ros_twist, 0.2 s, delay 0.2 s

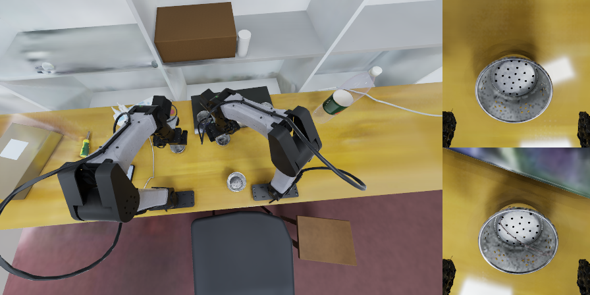R 269 -20 78, -2 2 -100, 35 -94 -3, 93. L 249 201 82, 1 0 -100, -6 -100 0, 94. Camera 0 0 700, 32 -1 -95, -9 -100 -2

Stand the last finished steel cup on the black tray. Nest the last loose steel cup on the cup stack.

right_twist: {linear: {x: -0.001, y: 0.000, z: -0.027}, angular: {x: 0.01, y: 0.01, z: 0.00}}
right_gripper: {position: 0.094}
left_twist: {linear: {x: -0.004, y: -0.001, z: -0.025}, angular: {x: 0.02, y: 0.02, z: -0.01}}
left_gripper: {position: 0.094}
